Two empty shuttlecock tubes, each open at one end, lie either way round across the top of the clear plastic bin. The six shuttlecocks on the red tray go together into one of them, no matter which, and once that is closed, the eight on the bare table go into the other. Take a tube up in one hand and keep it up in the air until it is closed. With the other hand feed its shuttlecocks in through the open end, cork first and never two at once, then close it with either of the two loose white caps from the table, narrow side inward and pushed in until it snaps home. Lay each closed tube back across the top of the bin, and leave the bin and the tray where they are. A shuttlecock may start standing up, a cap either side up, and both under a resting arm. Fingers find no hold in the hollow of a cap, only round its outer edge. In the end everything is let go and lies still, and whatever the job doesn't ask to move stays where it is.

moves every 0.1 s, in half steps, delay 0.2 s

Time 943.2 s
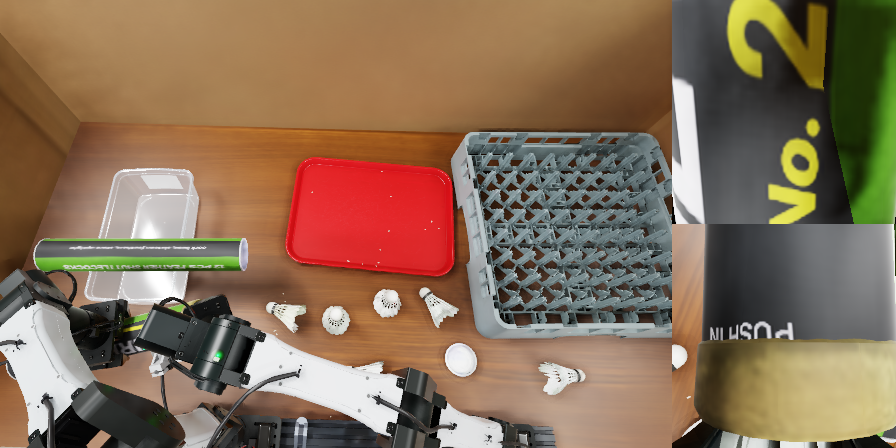C566 R449679283469585542471450581060 L404695276507600501485500599068

hold
R514474491498494506500
R529452484497490512500
R553432481493486520500
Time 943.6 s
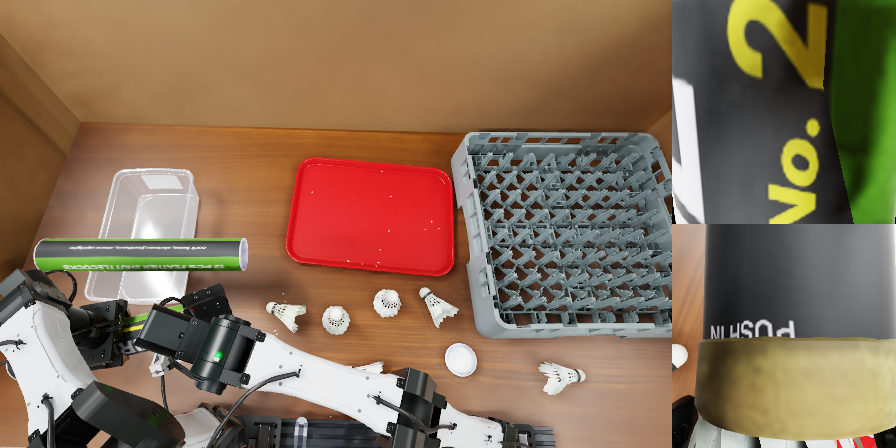C566 R449679283469585542471450581083 L404695276507600501485500599068

R565406485491484528500
R552420491493486522500
R532454500495492512500
R514490501496494504500
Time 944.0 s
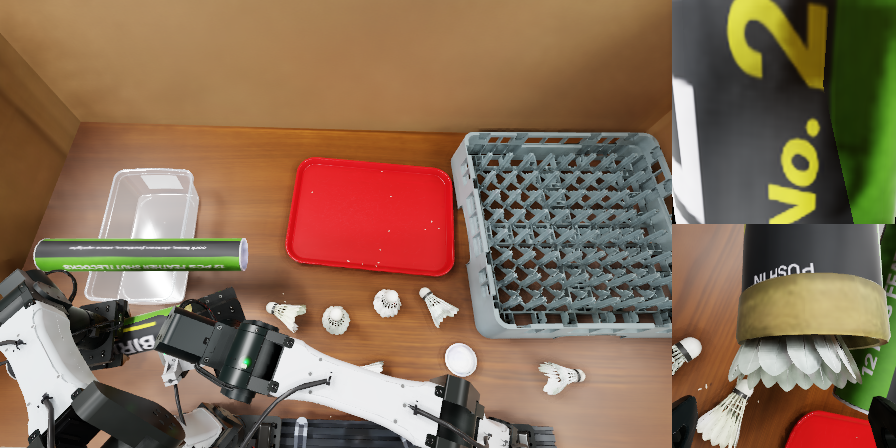C566 R455672280460583538471449581083 L404695276507600501485500599068

R512508499496494498500
R510502501
R510498503
R510496503
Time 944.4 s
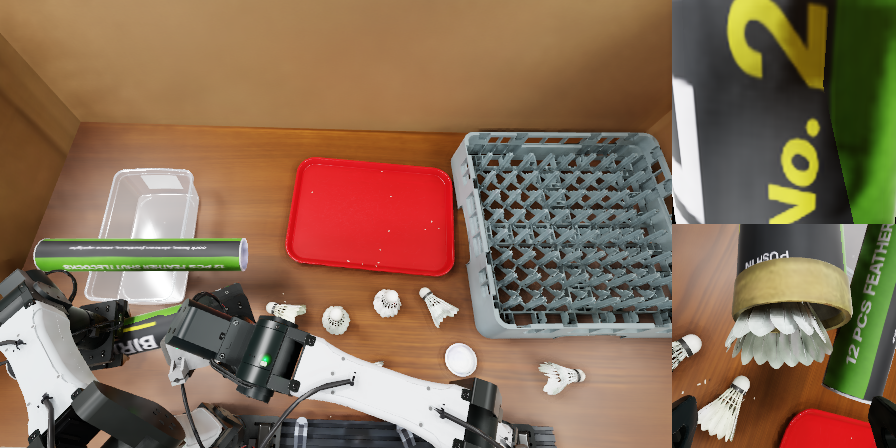C566 R456668279456582536471449581083 L404695276507600501485500599068

R508490504
R504486502
R502486500
R502490500
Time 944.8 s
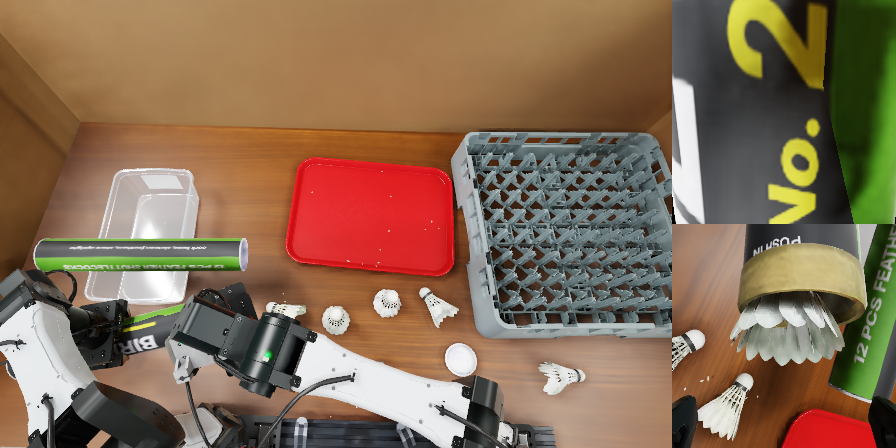C566 R457670280457583535469450581083 L404695276507600501485500599068

hold
hold
hold
hold
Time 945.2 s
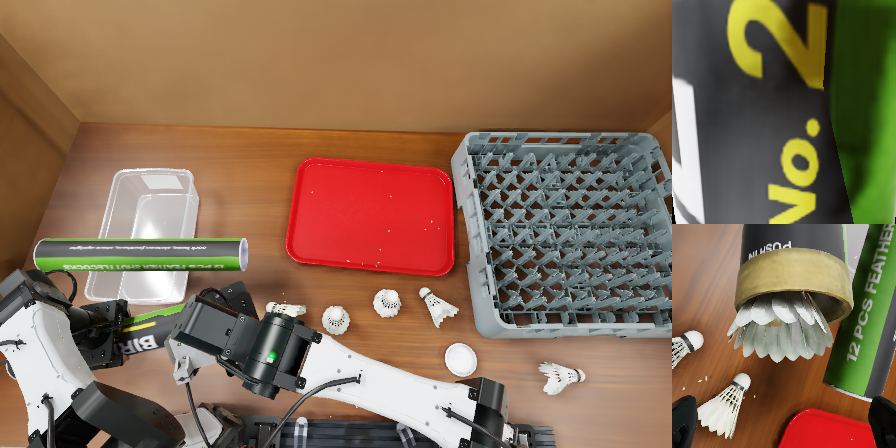C566 R458668280455582535470449581083 L404695276507600501485500599068

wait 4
R499514510500500502460
R497526518498498506460
R499536520496496504460
R497534518496494504465
R474526505496494504477
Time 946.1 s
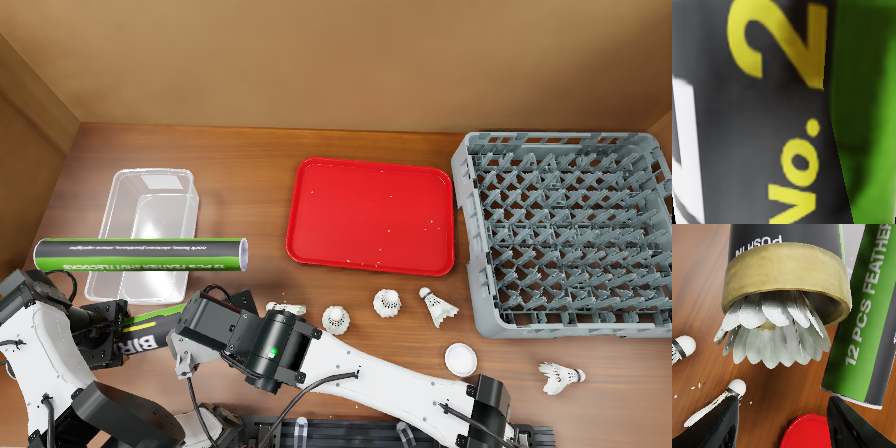C566 R457672283453581535472449581032 L404695276507600501485500599068

R456524494498494502495
R429528486
R409538485
R427540480
